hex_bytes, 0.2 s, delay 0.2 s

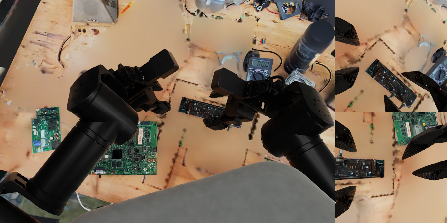R 111 926 271, -50 85 15, 28 -1 96, 67. L -11 902 297, 43 88 20, 43 0 -90, 43. Camera 964, 0 96 27, 100 0 0

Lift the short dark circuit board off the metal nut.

7D37F58428008008005277FD7FE8008007FC7FF8C8
